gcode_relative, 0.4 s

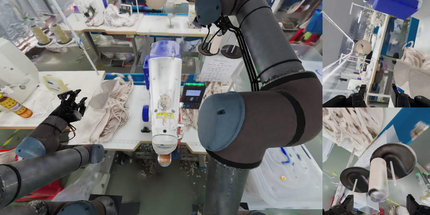R 793 -247 456, 40 -50 -77, 79 62 0, 88. L 483 438 288, 98 -3 -19, -19 -20 -96, 44. Camera 77 -1 754, 59 5 -81, 4 -100 -3

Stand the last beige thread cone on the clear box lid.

T1 G91 G1 X2.4 Y-3.4 Z-4.8 A0.0 B-0.1 C-0.4 S87.6
T2 G91 G1 X0.0 Y0.0 Z0.0 A0.0 B0.0 C0.0 S43.7
